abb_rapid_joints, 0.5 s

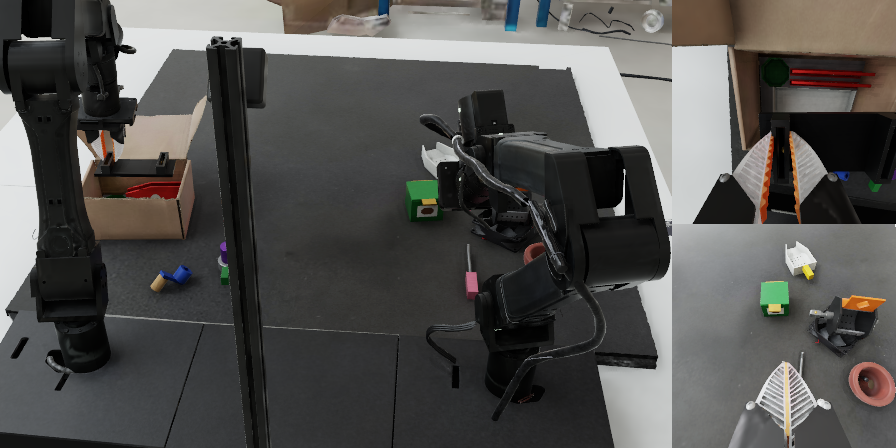R joints 19 52 27 -21 4 4, 271 -225 152, 70 10 -71, 14 -99 0, 0. L joints 10 108 86 -63 -3 1, 366 352 140, 6 7 -100, 15 -99 -6, 14. Camera -727 -118 813, 81 7 -59, 8 -100 0
T_ROB_R: MoveAbsJ [18.8,51.8,27.1,-20.8,4.2,3.7], vmax, fine, tool0;
T_ROB_R: g_MoveTo 0.0;
T_ROB_L: MoveAbsJ [10.4,108.1,86.0,-63.2,-3.0,0.5], vmax, fine, tool0;
T_ROB_L: g_MoveTo 13.9;

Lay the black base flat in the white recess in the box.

T_ROB_L: MoveAbsJ [11.5,109.2,83.1,-59.2,-2.3,3.2], vmax, fine, tool0;
T_ROB_L: g_MoveTo 0.0;
